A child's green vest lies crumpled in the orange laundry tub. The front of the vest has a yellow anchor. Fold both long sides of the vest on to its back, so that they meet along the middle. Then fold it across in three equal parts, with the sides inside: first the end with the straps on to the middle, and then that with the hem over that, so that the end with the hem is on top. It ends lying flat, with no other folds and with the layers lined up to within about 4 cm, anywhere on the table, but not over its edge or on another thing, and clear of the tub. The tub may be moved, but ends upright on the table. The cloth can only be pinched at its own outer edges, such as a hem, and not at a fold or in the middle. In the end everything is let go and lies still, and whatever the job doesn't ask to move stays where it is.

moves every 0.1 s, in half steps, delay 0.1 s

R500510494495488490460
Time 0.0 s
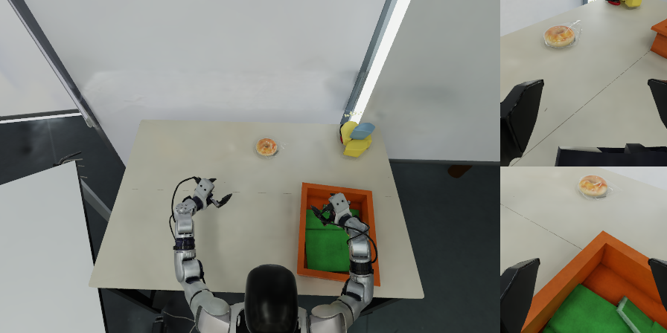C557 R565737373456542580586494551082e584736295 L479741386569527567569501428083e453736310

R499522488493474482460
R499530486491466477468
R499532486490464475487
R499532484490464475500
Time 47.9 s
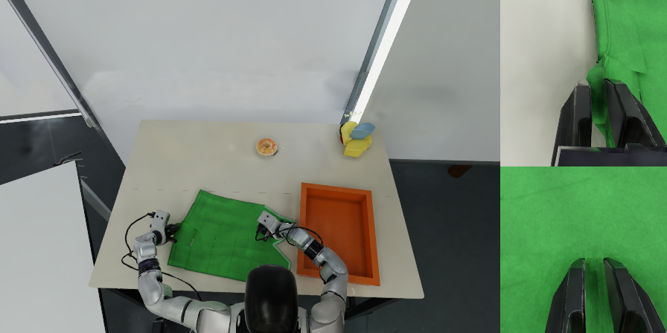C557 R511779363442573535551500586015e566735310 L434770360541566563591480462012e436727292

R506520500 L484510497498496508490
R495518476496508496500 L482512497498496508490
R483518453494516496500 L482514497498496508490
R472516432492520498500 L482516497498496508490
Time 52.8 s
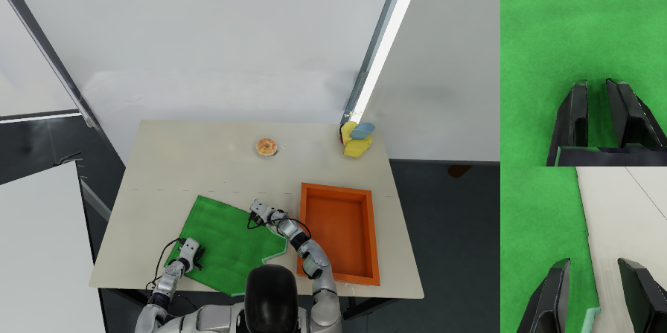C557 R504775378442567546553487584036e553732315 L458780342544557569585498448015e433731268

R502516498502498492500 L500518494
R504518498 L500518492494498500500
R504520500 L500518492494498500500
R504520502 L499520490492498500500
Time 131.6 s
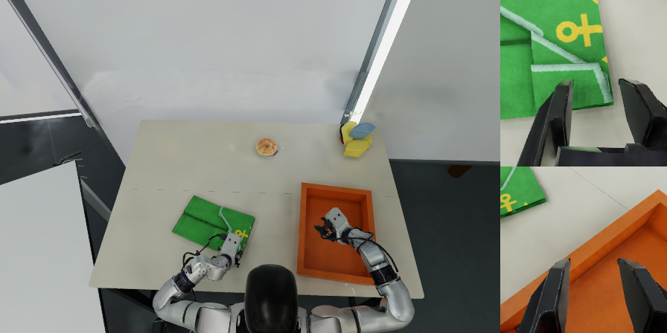C557 R560739353446561558573500568036e596710280 L491770337531573561590499456035e440739289

L510516493500494498500
L508516496
L508516496500500500500
L508516498
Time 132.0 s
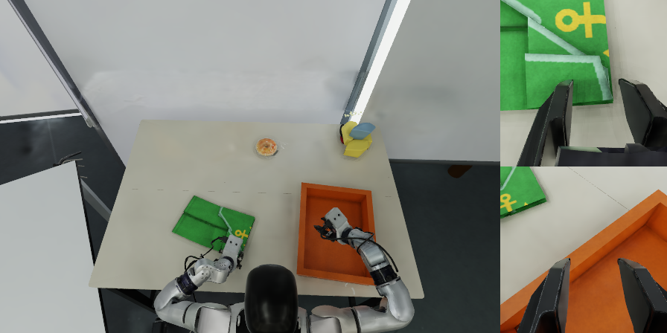C557 R560739353446561558573500568036e596710280 L491773337527574562592499461035e441741288

L508510498500500498465
L506506498500500498465
L508502496500500498480
L508500496500502498489
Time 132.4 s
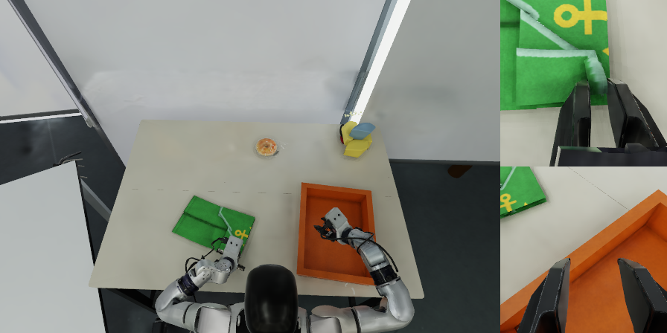C557 R560739353446561558573500568036e596710280 L491774337527574562592499462012e441742288

L508500496500502498489
L508500496500502498489
L508500496
L506500498
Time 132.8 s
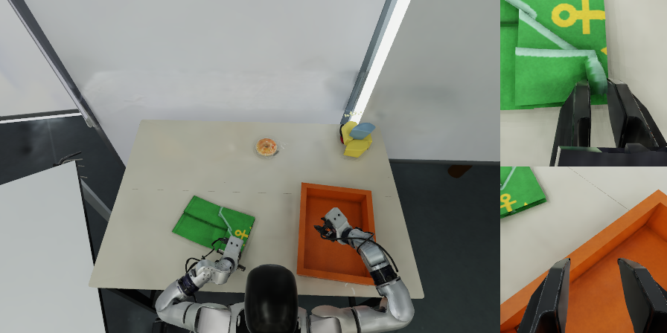C557 R560739353446561558573500568036e596710280 L492774336527574562592498461012e441742288

hold
hold
hold
L496476504497502484490
L490452507494504470490
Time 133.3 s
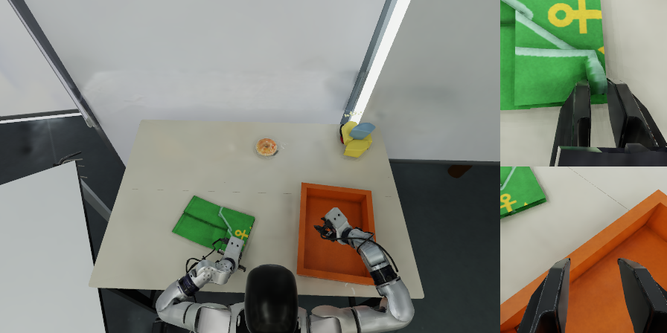C557 R560739353446561558573500568036e596710280 L492774336529573562592497461012e441741287

L484438509492504460490
L485436513491504456490
L481440519493502454490
L477444521493502454490
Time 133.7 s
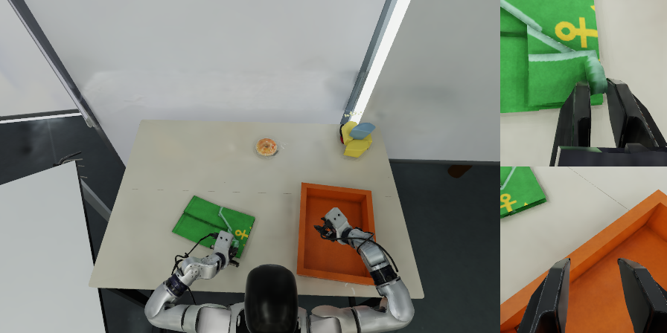C557 R560739353446561558573500568036e596710280 L490765337545568557588476459012e436735283

L471452524493500454490
L467456524493500456490
L459466526494498458490
L456474529496496458490
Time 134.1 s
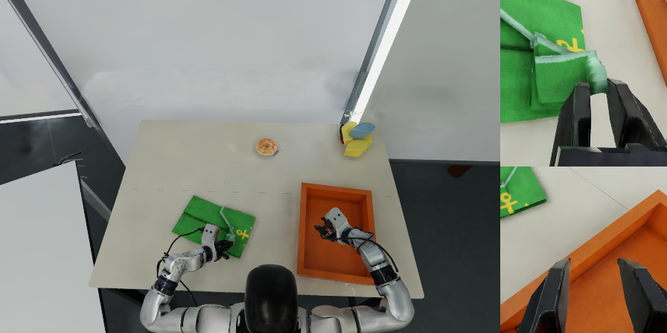C557 R560739353446561558573500568036e596710280 L486758340563556553577450460012e434733280

L446488533494494458490
L440498536494494458490
L434516540494494466490
L432530538494496472490
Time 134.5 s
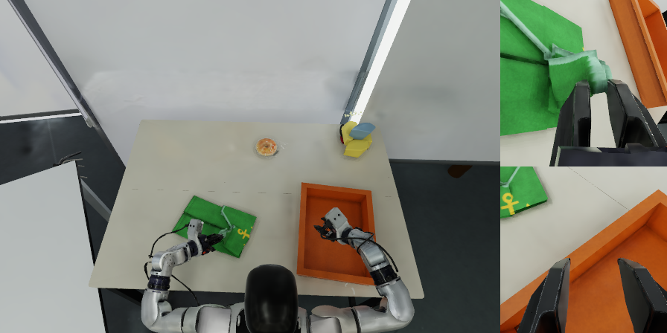C557 R560739353446561558573500568036e596710280 L477756346574541553563431464012e435734281

L450530527495496482490
L469520514498496492490
L486506505
L490498507502498498525
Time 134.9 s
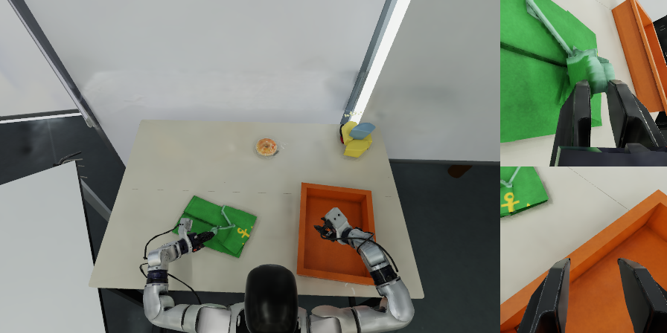C557 R560739353446561558573500568036e596710280 L470761350577535553557424467012e436735284

L490496509502498498525
L488488509502500500518
L488484509
L465484522502498502500
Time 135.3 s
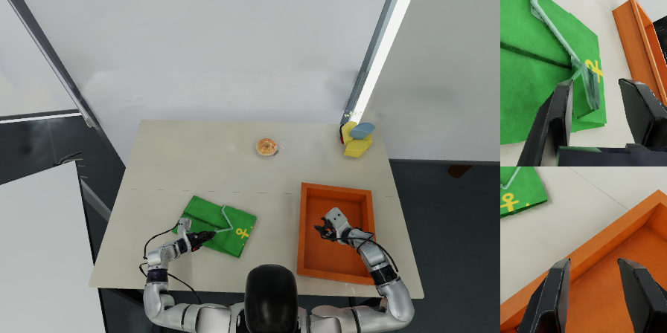C557 R560739353446561558573500568036e596710280 L469761350577535553556424467036e436734286

L442484535502496504500
L438490534502494506500
L434498530505490520500
L434498530512488531500
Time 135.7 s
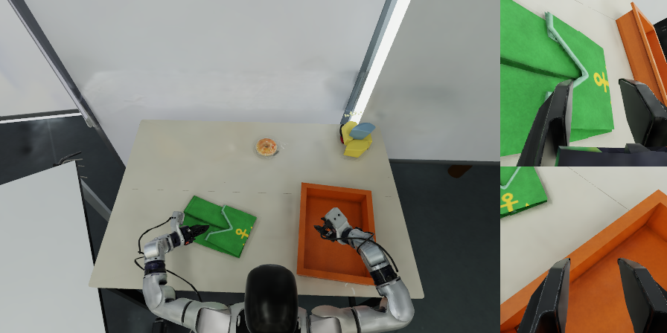C557 R560739353446561558573500568036e596710280 L462759356576536554559427466036e436731291

L434492534518486539500
L440492534518486539500
L444488533520486539500
L446486531520486541500
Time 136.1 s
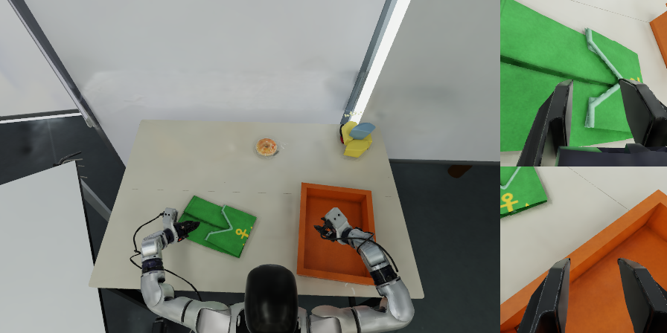C557 R560739353446561558573500568036e596710280 L452761360563547562575444466036e436729291

L448482531522486541500
L448482531522486541500
L452482531522486539500
L454482529518488533500
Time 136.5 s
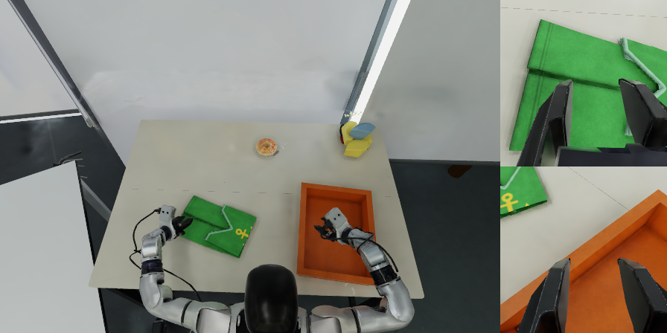C557 R560739353446561558573500568036e596710280 L445762365546553571588467467036e435728290

L461480524516490527500
L471482516511494517500
L477486511509494516500
L477486511509494514500
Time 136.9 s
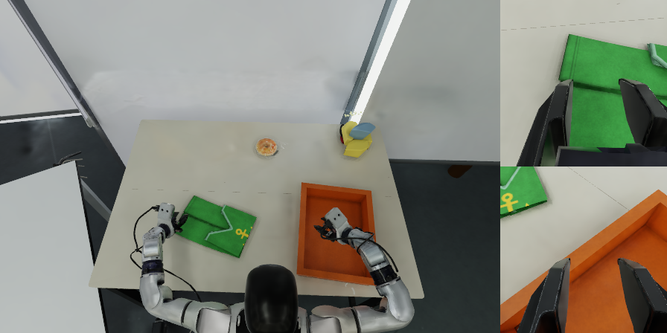C557 R560739353446561558573500568036e596710280 L440761369536553577593483468036e435728290

L475486512509494516500
L475486512509494516500
L477488511509494516500
L477488511509494514500
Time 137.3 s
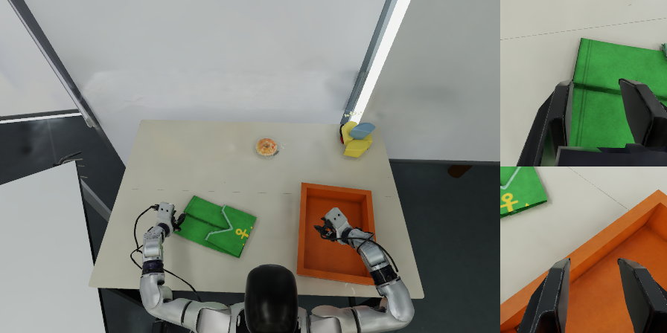C557 R560739353446561558573500568036e596710280 L437761370530553579595491470036e435728290

L484488509507496510500
L488490505504496504500
L492490502
L494488502
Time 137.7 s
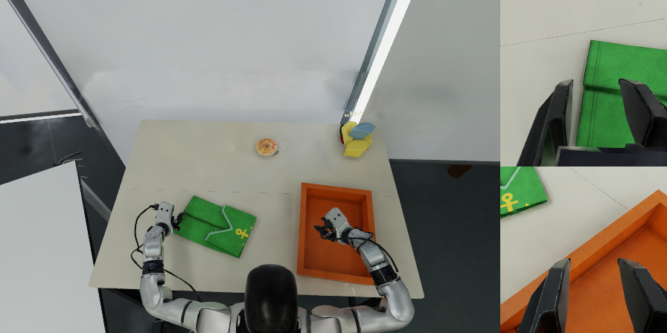C557 R560739353446561558573500568036e596710280 L435761371526553581596497471036e435728290

L494488504
L494488502
L494490502
L496490502
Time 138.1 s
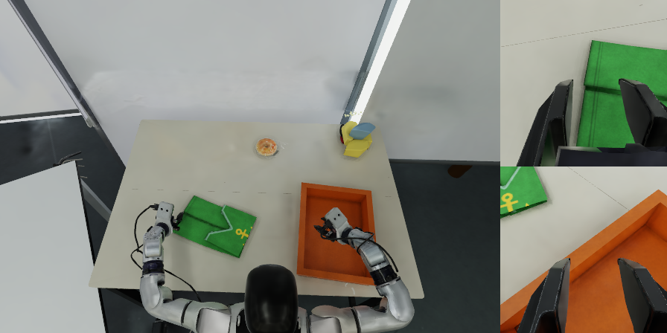C557 R560739353446561558573500568036e596710280 L435761371525553581596497472036e435728290

L498494502
L498496502
hold
hold
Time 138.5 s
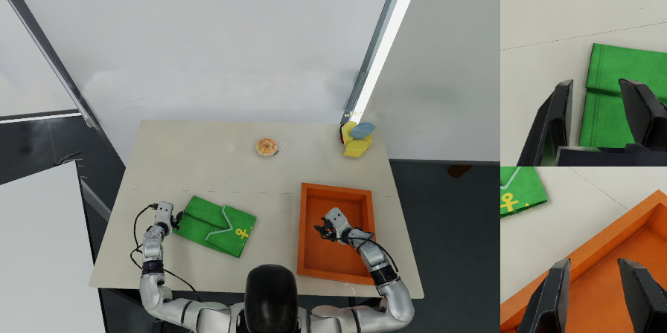C557 R560739353446561558573500568036e596710280 L435760371525552582596497472036e435728290

hold
hold
L500526504499510512500
L500552508497518522500
L498568508498522530500
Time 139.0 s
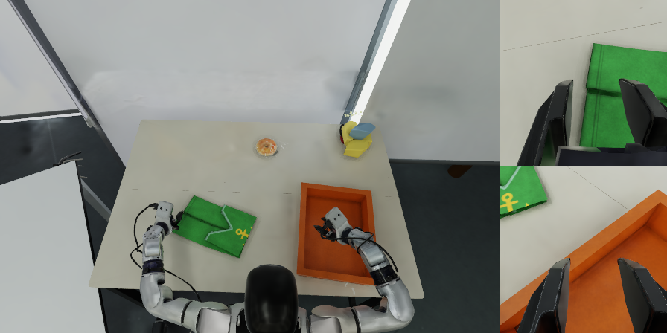C557 R560739353446561558573500568036e596710280 L435761372526552581595500470036e436729291

L498570504496520526500
L498558504495516524500
L500540502497512516500
L502534500497510512500
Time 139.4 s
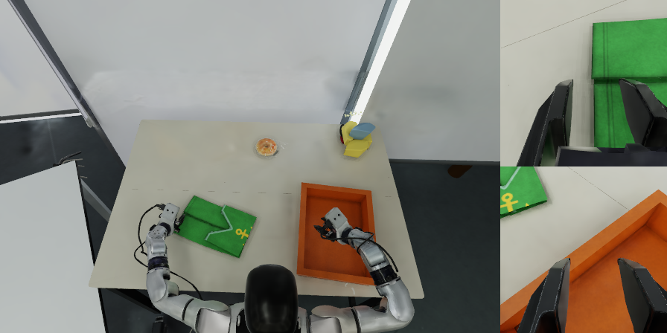C557 R560739353446561558573500568036e596710280 L434771373527557578591512460036e439732295

L502532500497508510500
L504530500498506508500
L504526500498506508500
L506524500498506504500
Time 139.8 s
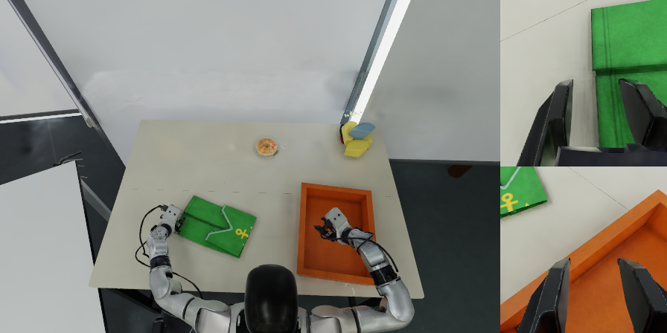C557 R560739353446561558573500568036e596710280 L434775374526559577588517457036e440733296

L504526498
L506524498
L506522500
L506516500498502502465
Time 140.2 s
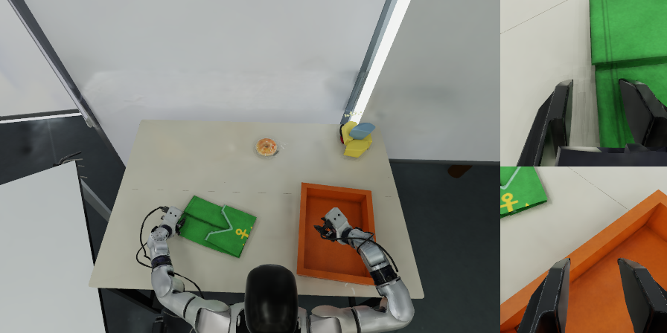C557 R560739353446561558573500568036e596710280 L434778374527559576588518456036e441734298

L506510500498502502465
L506508498498502502480
L506508498498502502489
L506510498496502502489
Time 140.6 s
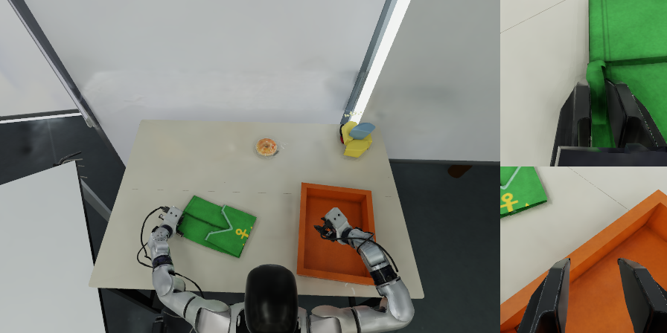C557 R560739353446561558573500568036e596710280 L434778374527559576588518456012e442735298

L506510498496502502489
L504508498
L504504498
L504504498
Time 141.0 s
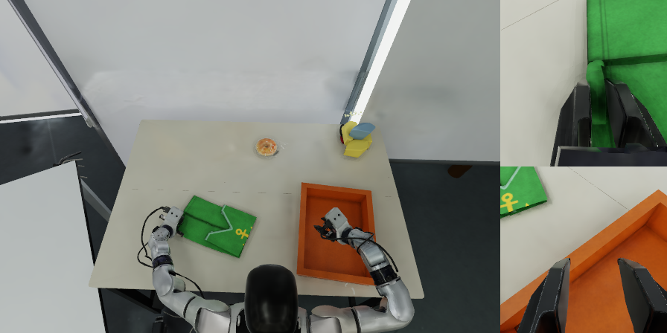C557 R560739353446561558573500568036e596710280 L434779374526560576587519455012e442735298

L504504498
L500504498
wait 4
L510468493500500498490
L517432491500498496490
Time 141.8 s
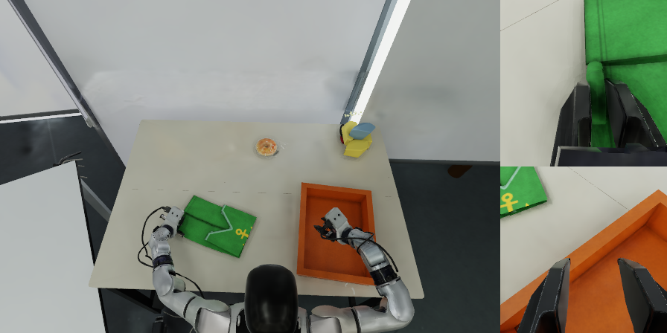C557 R560739353446561558573500568036e596710280 L434779373526560575587519454012e441734297

L537394490504500492490
L550368497509500489490
L564368490512500493490
L573372484512500495490
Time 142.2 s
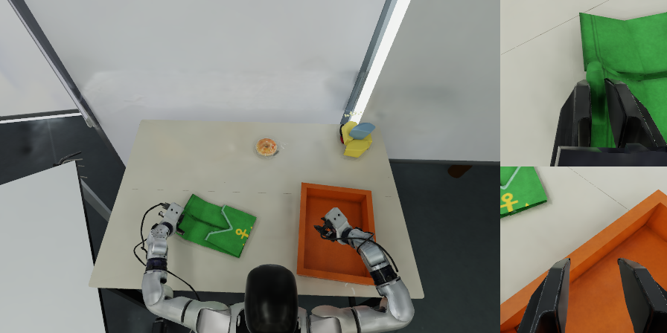C557 R560739353446561558573500568036e596710280 L438764370526561575588517456012e435727291

L581378477514500499490
L583378475516500503490
L585408475519500509490e498490494
L581438473519500515490e502512504
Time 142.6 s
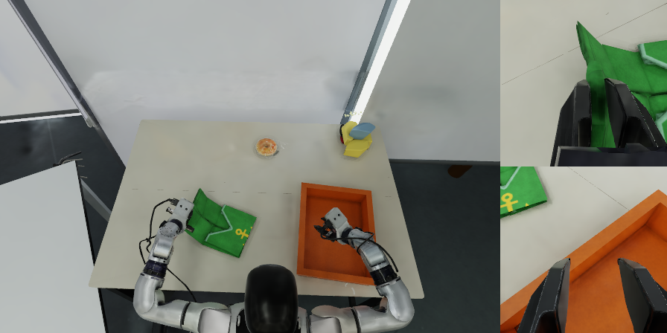C557 R560739353446561558573500568036e596710280 L451746366524557579588521458012e433719287

L578456471519500519490
L572474472521498525490
L572496472522500527490
L563508474519500525490
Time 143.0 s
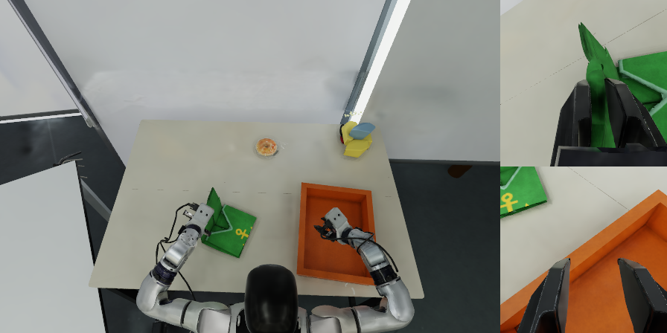C557 R560739353446561558573500568036e596710280 L465741362518551584585536461012e434723289

L555524477520500527490
L553538479520500527490
L545536481519500525490
L543534485519498523490
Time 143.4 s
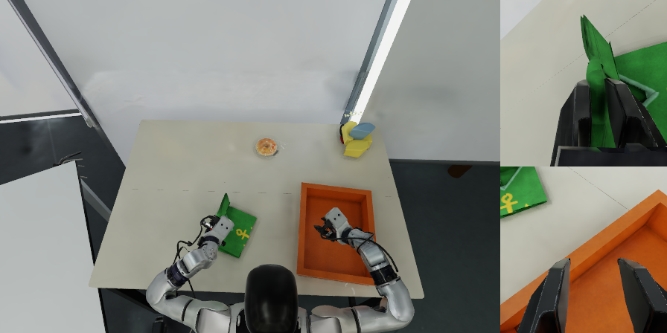C557 R560739353446561558573500568036e596710280 L475747357511545588577552463012e438731294

L545536483519498521490
L553544481517500519490e537546518
L531526488513500513490e521520511
L535528488511500509490
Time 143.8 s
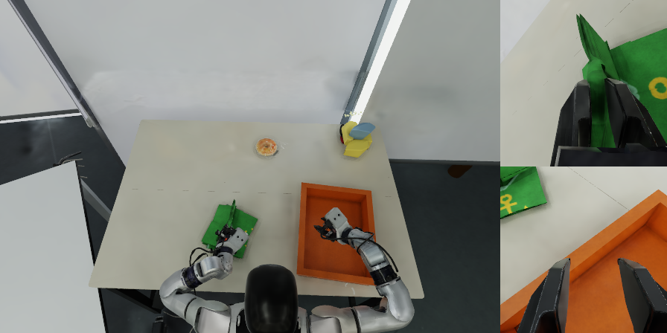C557 R560739353446561558573500568036e596710280 L484756354507539592570564468012e444740297

L543534485512498507490
L543532485512500507490
L523520491508500506490
L512508495
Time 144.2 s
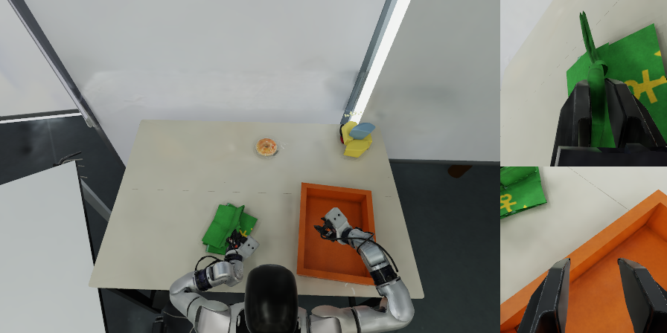C557 R560739353446561558573500568036e596710280 L491762351505535594566569471012e450745298

L512502495502498498525
L516498495502498498525
L516494493502500498519
L516488493
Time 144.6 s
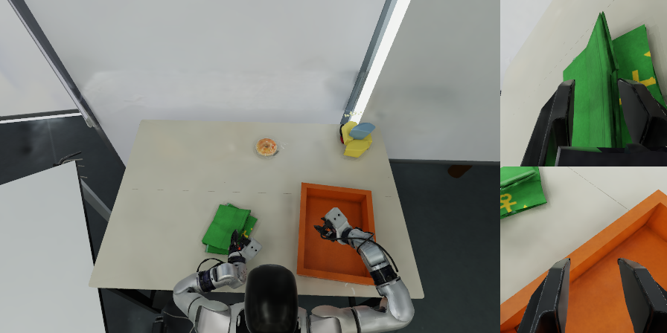C557 R560739353446561558573500568036e596710280 L493763350505534594566570471034e452747298

L494462502
L473436510
L443420519500498492500
L431418522495498484500
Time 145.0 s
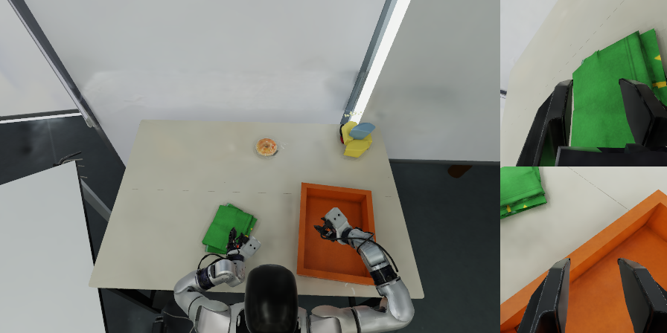C557 R560739353446561558573500568036e596710280 L490757351504535594566570471036e451745298

L427438524490498475500e420416473
L433456524488498467500e427424450
L455468521494496468500
L455470525496496466500
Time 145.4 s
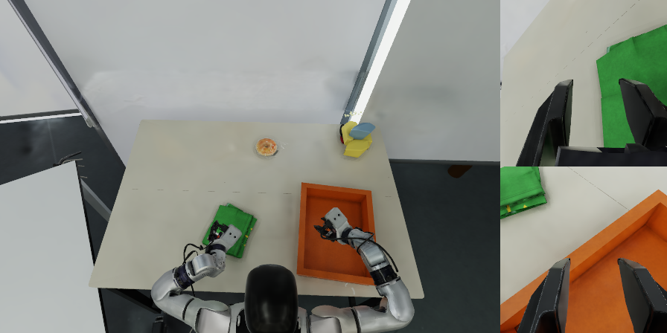C557 R560739353446561558573500568036e596710280 L476750354506543590573559467036e439732294

L442472529494494464500
L422468535492490462500
L424462539494490460500
L420462539492490462500
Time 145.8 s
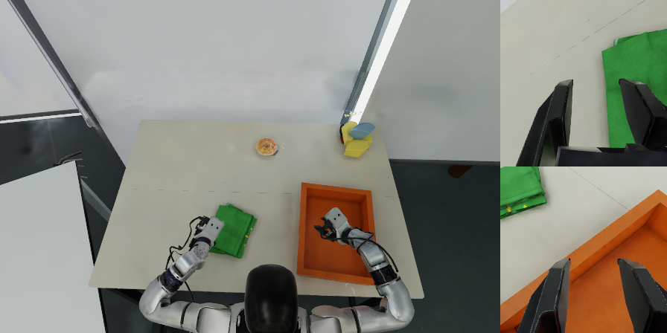C557 R560739353446561558573500568036e596710280 L466749357512551585585539465036e434727286

L418464537492490462500
L444470527497494476500
L447474523499494478500
L451476521497496480500
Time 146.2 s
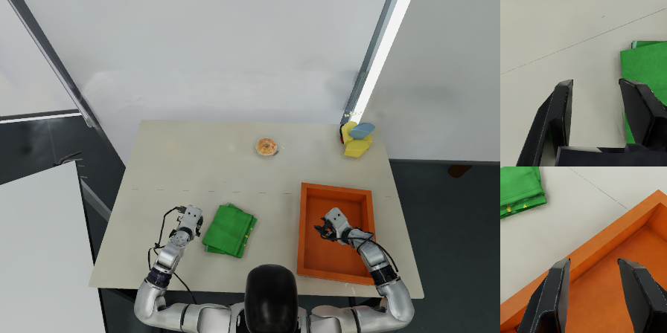C557 R560739353446561558573500568036e596710280 L455747362519555581592519466036e432723284

L447474521497494480500
L461478516499494488500
L471484514499496490500
L471482514501496490500
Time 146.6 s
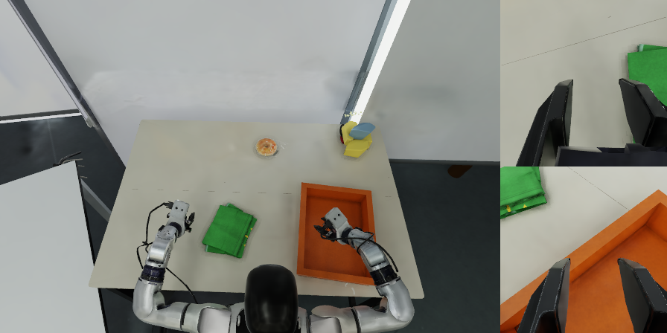C557 R560739353446561558573500568036e596710280 L448745364523557579594507468036e432721285

L471482514502496492500
L475482510502496494500
L477482509502498494500
L479482509502498494500
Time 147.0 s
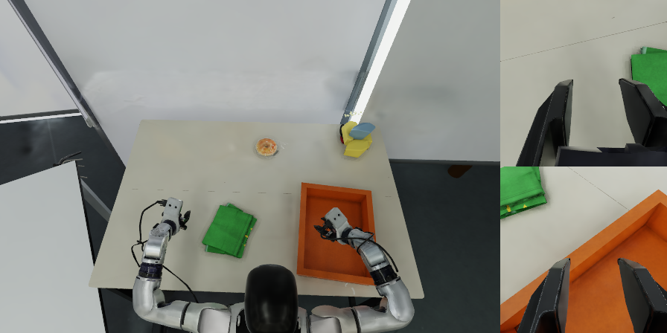C557 R560739353446561558573500568036e596710280 L445745365525557578595501469036e433720286

L477482511502496494500
L481482509
L484486507
L490486505
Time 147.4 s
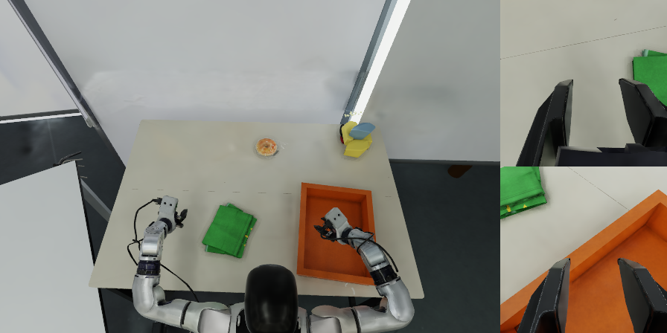C557 R560739353446561558573500568036e596710280 L442744366526558577595496470036e433719287

L494482506
L496482506
L496482504
L496484504
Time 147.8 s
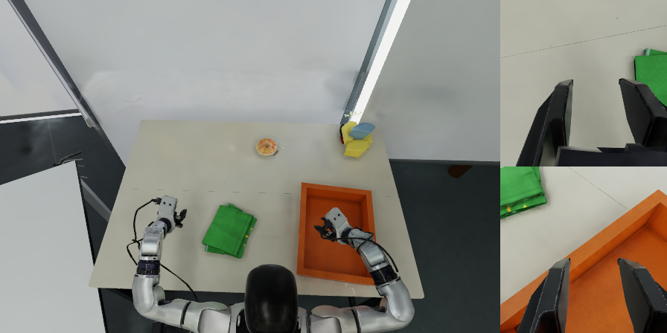C557 R560739353446561558573500568036e596710280 L442744366526558577596497471036e433719287

L498490502
L500494502
L500496502
hold
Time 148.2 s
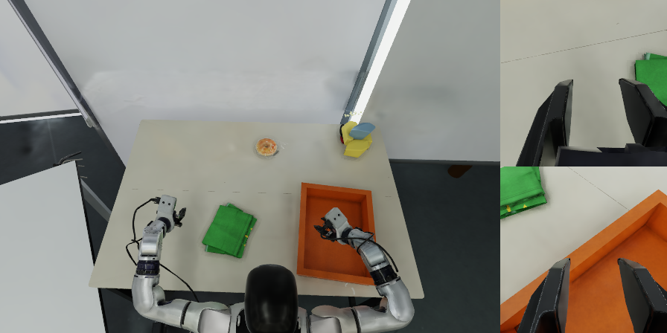C557 R560739353446561558573500568036e596710280 L441743367526556579596497471036e433718287

hold
hold
hold
hold
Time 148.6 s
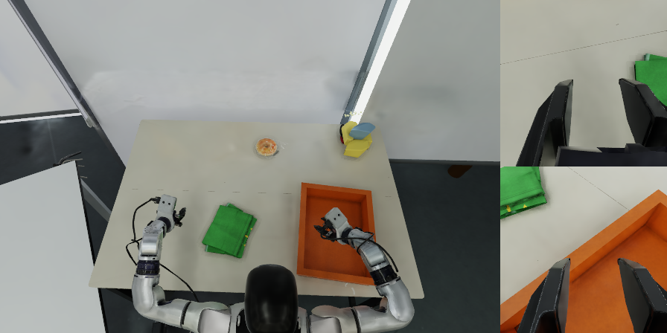C557 R560739353446561558573500568036e596710280 L441742367526556579596498471036e433718287

hold
hold
hold
hold
